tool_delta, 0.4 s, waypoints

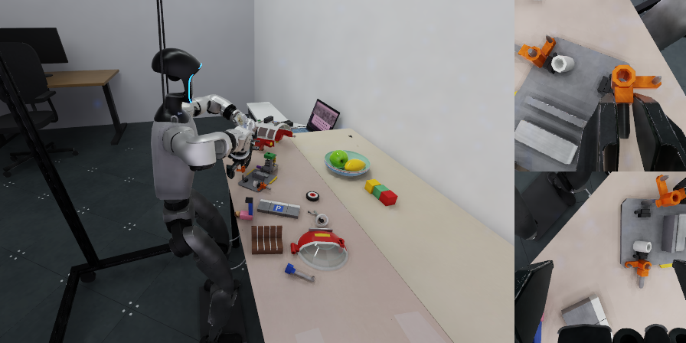R -63 458 758, -10 91 41, 53 -30 79, 81. L -49 527 893, -11 70 -70, -98 2 17, 12. Camera 587, 0 53 85, 100 0 0

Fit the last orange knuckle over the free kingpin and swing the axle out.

R500500500500500500501 L495500507499500501488
